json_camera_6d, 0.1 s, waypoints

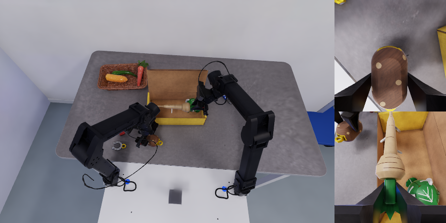R 132 -23 968, -63 43 65, 5 -81 58, 19. L -88 136 957, 10 56 82, 44 -76 47, 56. Camera 957, 2 -50 -86
{"right": {"position": [0.132, -0.023, 0.968], "rotation": [-0.774, -0.400, -0.490, 0.050, -0.811, 0.584], "gripper": 0.019}, "left": {"position": [-0.088, 0.136, 0.957], "rotation": [-0.892, -0.312, 0.328, 0.441, -0.764, 0.471], "gripper": 0.056}}

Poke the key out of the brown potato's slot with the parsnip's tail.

{"right": {"position": [0.133, -0.021, 0.972], "rotation": [-0.783, -0.395, -0.480, 0.055, -0.813, 0.580], "gripper": 0.000}, "left": {"position": [-0.082, 0.136, 0.959], "rotation": [-0.904, -0.286, 0.317, 0.413, -0.776, 0.478], "gripper": 0.016}}
